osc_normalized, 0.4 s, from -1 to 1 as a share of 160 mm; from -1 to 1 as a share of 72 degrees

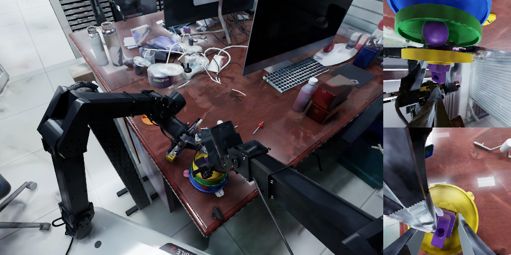R 299 5 83, 33 39 -86, 75 -66 -1, 48. L 307 31 131, -22 -91 -35, 97 -24 2, 0. Camera -43 -61 654, 61 24 -75, 36 -93 0

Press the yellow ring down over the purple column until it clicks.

[0.008, 0.010, 0.037, 0.000, 0.000, 0.000, 0.91, -0.005, -0.059, -0.006, -0.001, 0.005, 0.011, 1.00]
